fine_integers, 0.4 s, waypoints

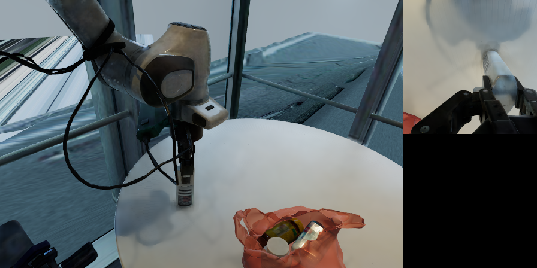R 518 -24 101, -1 1 -100, 68 74 0, 28. Camera 143 -384 532, 66 55 -52, 66 -75 4
51782,-2395,10082,-11371,-29194,-50,2836

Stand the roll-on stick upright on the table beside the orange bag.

55465,-5254,15858,-9076,-30042,-44,0
